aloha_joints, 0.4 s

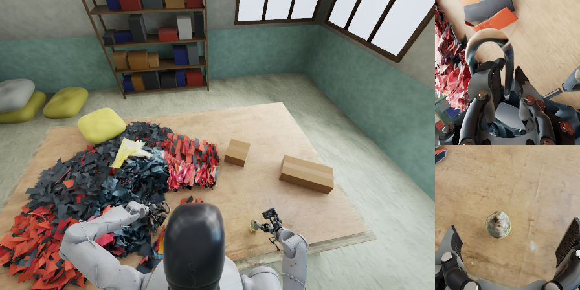R joints -108 -65 126 -124 -38 -38 59, 362 -350 208, 72 39 -57, 48 -88 1, 121. L joints -8 -28 45 -87 101 -2 20, 449 297 95, 38 -52 -77, -57 52 -63, 11. Camera -44 -65 1324, 66 0 -75, 2 -100 1
[-0.146, -0.495, 0.780, -1.519, 1.758, -0.042, 0.355, 0.09, -1.893, -1.130, 2.204, -2.171, -0.659, -0.665, 1.036, 1.00]

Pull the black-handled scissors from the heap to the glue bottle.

[-0.173, -0.503, 0.739, -1.429, 1.708, -0.105, 0.583, 0.00, -1.915, -1.105, 2.201, -2.169, -0.658, -0.649, 1.007, 1.00]
